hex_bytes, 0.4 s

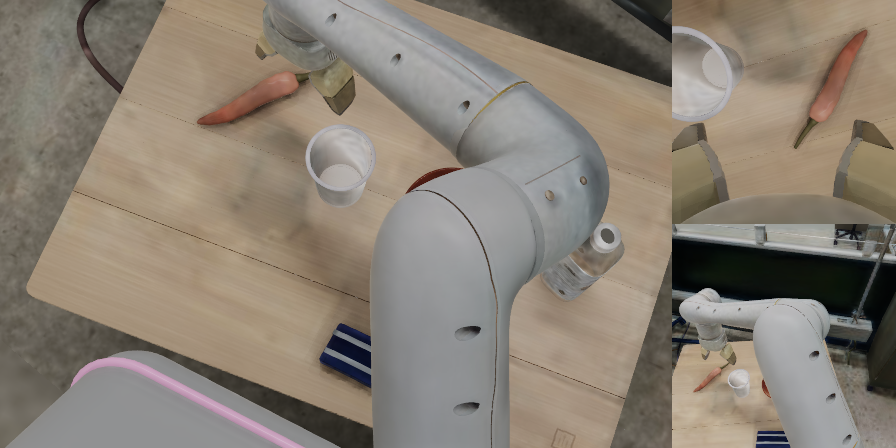R -41 1149 512, -5 100 -5, -78 -1 63, 101. Camera 1310, 0 96 27, 100 0 0

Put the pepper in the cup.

6D9A4DA17734A09CAC355
